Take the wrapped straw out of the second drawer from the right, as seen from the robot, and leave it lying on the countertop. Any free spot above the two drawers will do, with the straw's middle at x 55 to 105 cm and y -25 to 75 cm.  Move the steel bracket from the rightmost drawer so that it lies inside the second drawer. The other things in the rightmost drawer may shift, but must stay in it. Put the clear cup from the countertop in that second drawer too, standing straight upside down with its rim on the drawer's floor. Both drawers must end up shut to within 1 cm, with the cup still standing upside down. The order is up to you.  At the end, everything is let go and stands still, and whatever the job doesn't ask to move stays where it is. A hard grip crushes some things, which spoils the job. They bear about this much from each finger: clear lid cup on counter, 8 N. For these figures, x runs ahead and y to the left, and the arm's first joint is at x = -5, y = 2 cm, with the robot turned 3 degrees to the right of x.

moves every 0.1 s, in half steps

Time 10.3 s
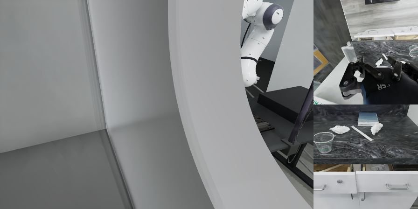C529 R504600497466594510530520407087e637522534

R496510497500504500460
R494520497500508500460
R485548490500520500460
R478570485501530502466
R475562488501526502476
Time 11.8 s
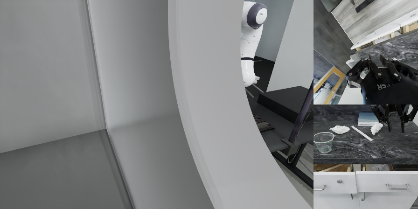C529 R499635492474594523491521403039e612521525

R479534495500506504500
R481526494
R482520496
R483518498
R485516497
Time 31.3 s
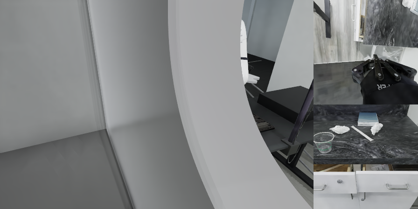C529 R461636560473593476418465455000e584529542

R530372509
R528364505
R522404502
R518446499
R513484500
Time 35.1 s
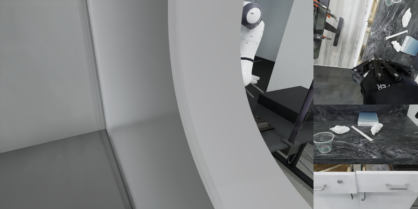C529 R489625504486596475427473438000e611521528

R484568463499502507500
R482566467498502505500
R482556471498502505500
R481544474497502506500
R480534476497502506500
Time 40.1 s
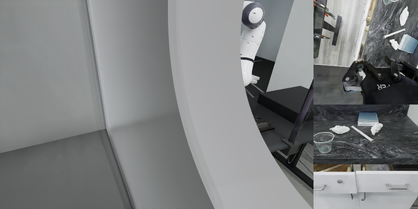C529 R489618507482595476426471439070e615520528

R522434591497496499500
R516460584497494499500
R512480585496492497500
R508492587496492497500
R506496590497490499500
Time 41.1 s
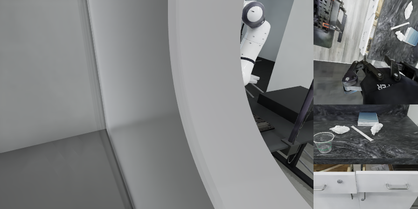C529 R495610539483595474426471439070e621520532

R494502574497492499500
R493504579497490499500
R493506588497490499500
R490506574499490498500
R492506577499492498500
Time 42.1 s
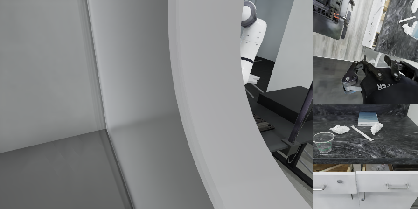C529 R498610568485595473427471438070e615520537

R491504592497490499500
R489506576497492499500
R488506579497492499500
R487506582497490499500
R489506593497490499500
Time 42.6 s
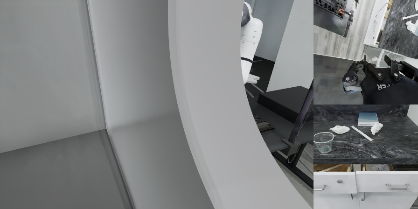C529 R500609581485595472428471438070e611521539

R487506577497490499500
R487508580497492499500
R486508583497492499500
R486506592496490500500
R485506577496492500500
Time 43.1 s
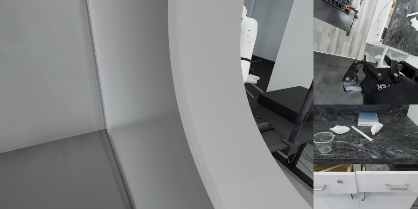C529 R502609598487595473428472437070e604523544

R486508578496492500500
R485508581495492503500
R488508591495492503500
R485508569495492503500
R487514573495492503500
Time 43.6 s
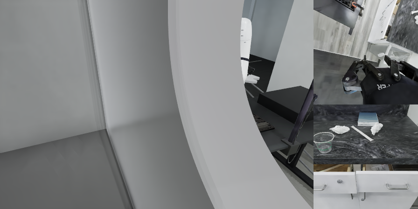C529 R505609612489595472428473436070e598525549

R488516575496492505500
R490518574496492505500
R490530569496494505500
R489540559496494505500
R485544547496494505500
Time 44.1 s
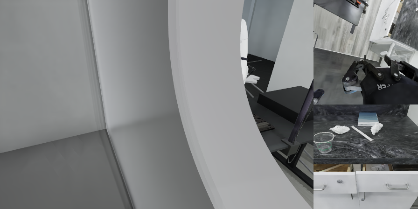C529 R508613624489595472428473436070e593528554

R480546531496492505500
R477542521496494505500
R475538516498494505500
R474534514498494505500
R474530514499494507500
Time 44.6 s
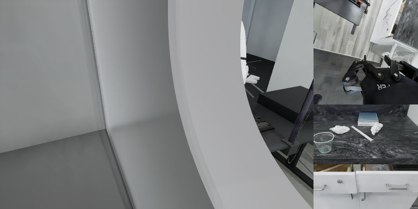C529 R508618626491595470428473436070e590530556

R474526514500496509500
R473528517500496509500
R475530516500496509500
R475530516500496509500
R476528515500496509500
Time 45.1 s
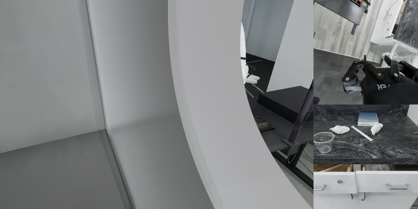C529 R508621626491595470428473436070e589531557

R475522513500496509500
R475518513500496509500
R475516513500496509500
R475516513500496509500
R482516512501496506500
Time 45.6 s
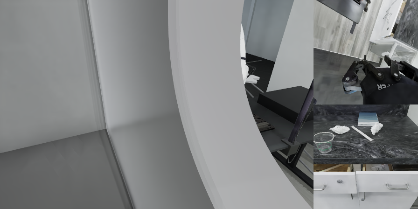C529 R507622627489595469429471435070e589531557

R487510509
R492504507
R495498503
R498496501
hold
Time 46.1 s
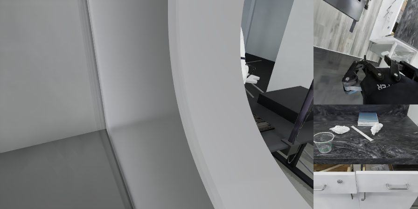C529 R505624628488595470431470434070e587532558

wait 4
R503500496
R503500496
R503500496
hold
hold
R503500496
R503500496
hold
R503500496
hold
R500500496
R494500494
R483500489500502500500
R471500484
R446502472496512502500
R425502463494520501500
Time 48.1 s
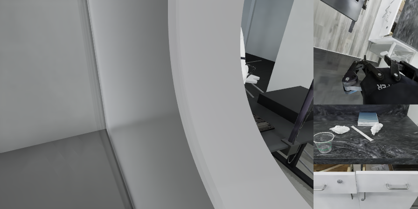C529 R502623626488594469431470435070e587532558

R411506457492528502500
R401508460494534501500
R402508467495534503500
R403508468495538503500
R404508466494540506500
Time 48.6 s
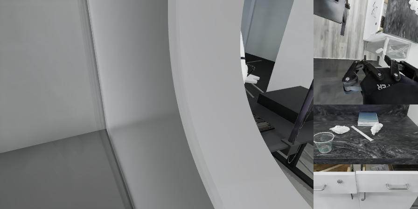C529 R486624615481592465420465452070e583534556

R407508466494540506500
R408510461494540506500
R410510456494542506500
R416512454494540506500
R419512451494540506500
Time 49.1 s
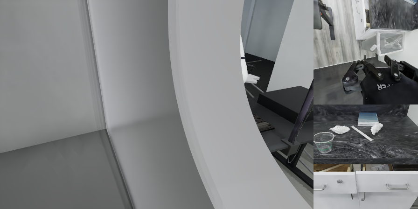C529 R470625605470589467412461474070e580535553

R419512451494540506500
R425512454494540506500
R421512454494536506500
R419512455494534506500
R432510466496528505500
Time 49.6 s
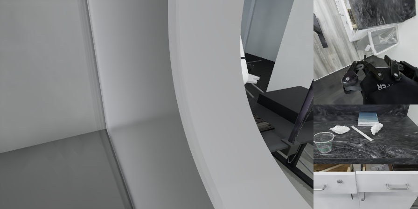C529 R457626595461587469410458494070e577535550

R432508471497520504500
R430506476499516503500
R427502483499512503500
R424502486502508504500
R424502489502506504500
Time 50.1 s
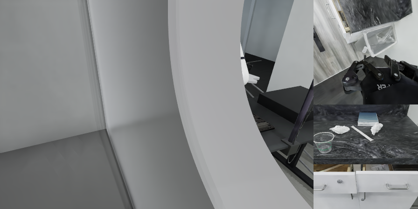C529 R448627589459587470410457499070e573538548

R425502491502506504500
R426502490501506502500
R427502492501506502500
R432504492
R437504493
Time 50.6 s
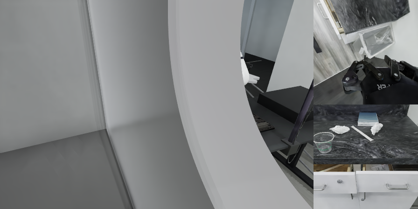C529 R438627586458586471410457500070e568542548

R449502498
R460498501
R478478510497502504500
R494460515496502505500
R513436502490496507500
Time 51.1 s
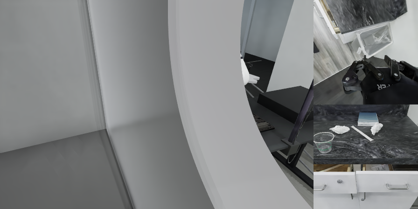C529 R434625586457586472411455501070e566543548

R530416488485490510500
R542414459483482511500
R548422438485478510500
R551436422487476509500
R553450412489474508500
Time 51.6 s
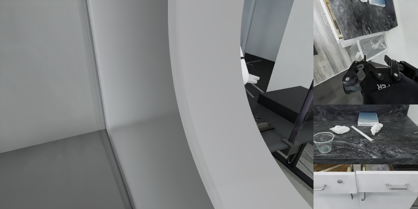C529 R439611579456581461413451495070e572538548

R554456407489472508500
R555458409488472507500
R548466429489478506500
R546466430492478507500
R546466425490478507500
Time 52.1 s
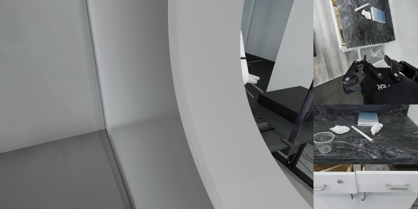C529 R446605564461577450416447485070e579533546

R550462416490476507500
R542468431492482507500
R541468428492484507500
R539468422491486505500
R541466412489486506500
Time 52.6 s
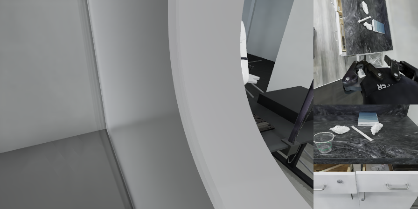C529 R451600553464574443420445479070e584530544

R535472426491490505500
R534474425492494507500
R534474420492496507500
R534474411492498507500
R527478428494500506500
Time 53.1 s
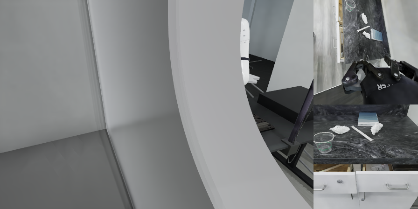C529 R456594536467569436422442477070e590526540

R524478428494502506500
R523478426494506506500
R522478420494506506500
R520480432496508505500
R519482439497508504500
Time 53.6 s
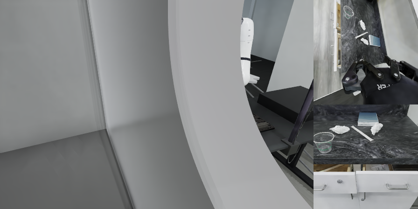C529 R459591523466566433424439478070e596524537

R518484449497508504500
R515484456496508502500
R511486462496508502500
R508488468496508502500
R506492474499508503500
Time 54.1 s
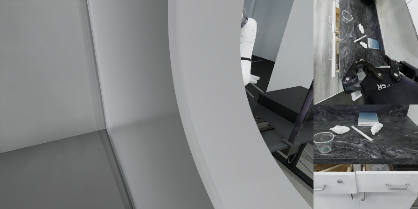C529 R461588513465564431425437480070e600523535

R505494484499508503500
R504494486500508500500
R504492486498508501500
R502492483498508501500
R503492480499508503500
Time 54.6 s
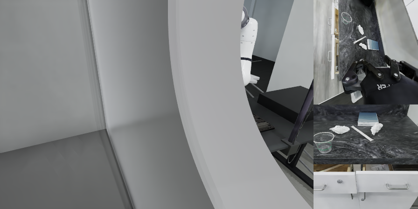C529 R462587511465563430425437481070e601522534

R502494483501508502500
R501494490501508502500
R502496495500508500500
R499496498500508500500
R500496500500508500500
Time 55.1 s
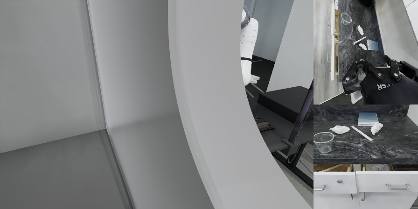C529 R463587509465563430425437481070e602522534

R499496498500508500500
R501496497500506500500
hold
hold
hold
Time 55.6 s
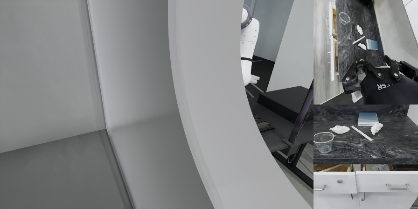C529 R463586509463563432424437483070e604522534

hold
hold
hold
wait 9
R495504496500500500518
R494508489500500500518
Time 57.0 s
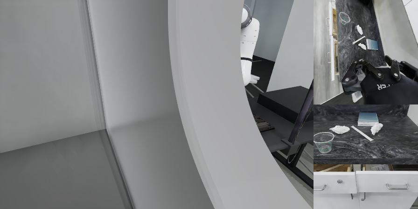C529 R463586509462563432424437484078e604522533

R486520474500500500515
R481532460501500502505
R475544445
R471552434
R470550432
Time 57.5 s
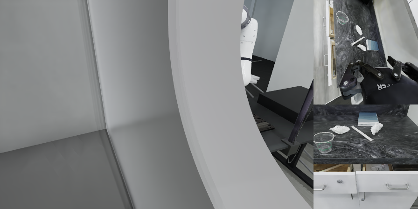C529 R460592500462562432424437484087e601522532

R470544437
R479530457
R477518462
R476510465
R477504469
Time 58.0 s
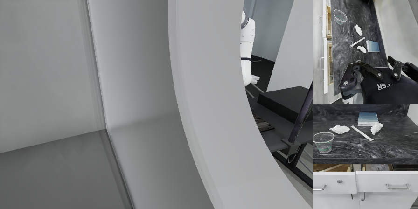C529 R457597492462563432424437484087e597523531

R477500469
R476498472
R476498472
R479498477
R479496477
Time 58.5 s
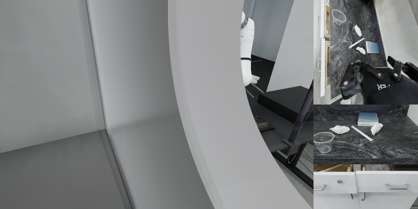C529 R456597488462563432425436483087e596524530

R478492480
R478492480
R479492482
R482494484
R484496488
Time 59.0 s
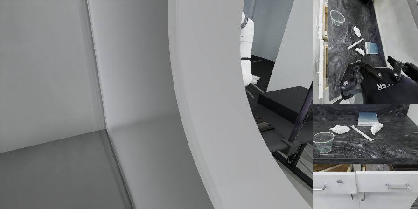C529 R455596486462562431425436483087e595524530

R484498491
R485500492
R485502494
R488502495
R492502498
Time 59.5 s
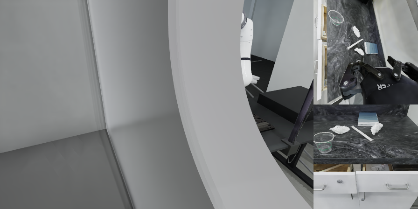C529 R453595485462562431425436484087e594524530

R496502500
hold
R503500505
R503500505
R504500503
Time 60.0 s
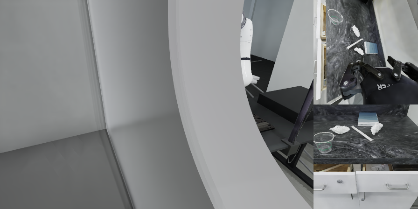C529 R452596485462562432425436484087e593525530

R504500500
R504500500
R504500500
hold
hold
R504498500
R504498500
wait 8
R504502500499500498489
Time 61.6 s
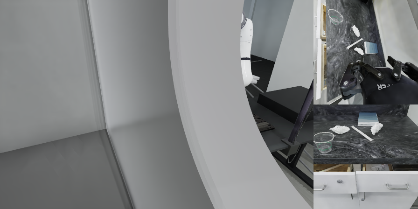C529 R452595485462562432425436483086e593525530

R504502500499500498489
R504502500499498498492
R504502500
hold
hold
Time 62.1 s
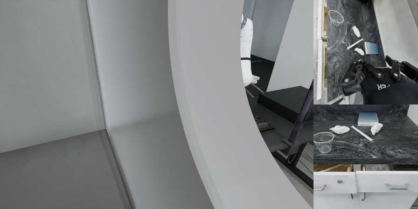C529 R453595485462562432425437483076e593525530

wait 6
R498498501
R498496501
R498482501
R500470500
R502440499
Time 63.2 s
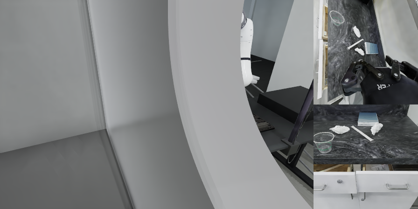C529 R454594485463563432425437482076e594524530

R504416498
R505388497
R509374495
R504406495
R498444496
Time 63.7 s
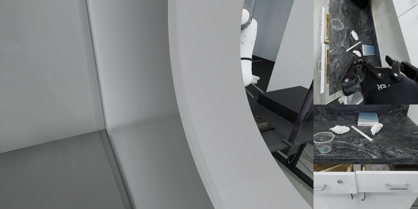C529 R457576484463563432425436482076e600522530

R493480499
R488498499
R486500499
R486500499
R487500498
